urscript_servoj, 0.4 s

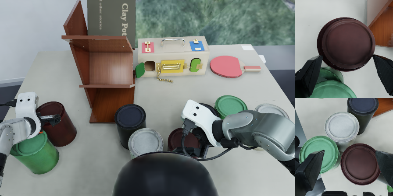R joints -85 -76 40 -19 89 68 24, 270 -59 212, 27 66 -70, 92 -39 -1, 80. L joints -63 86 -40 24 -89 54 1, 368 356 154, 70 8 -71, 12 -99 1, 79. Camera 7 7 674, 65 4 -76, 3 -100 -3
servoj([-1.4907, -1.3325, 0.6932, -0.3306, 1.5543, 1.1882, 0.4211]) # right
rq_move(3) # right
servoj([-1.1070, 1.4979, -0.6931, 0.4192, -1.5564, 0.9509, 0.0207]) # left
rq_move(7) # left

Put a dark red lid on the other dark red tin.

rq_move(0) # right
servoj([-1.1192, 1.4929, -0.6980, 0.4350, -1.5409, 0.9572, 0.0068]) # left
rq_move(0) # left
